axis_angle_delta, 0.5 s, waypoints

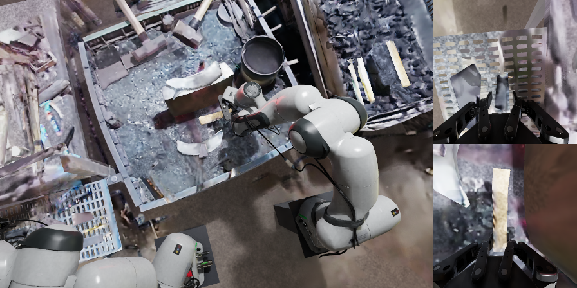R 582 -92 17, 12 15 -98, 99 8 13, 34. L 244 898 253, -1 6 -100, 100 0 -1, 56. Camera 198 92 1304, 18 -5 -98, -25 -97 0

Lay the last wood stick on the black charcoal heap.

right position: -2.0 -0.3 5.4; rotation: -0.09 1.00 -0.01 2.1; gripper: 0.0
left position: 0.0 0.0 0.0; gripper: 5.5
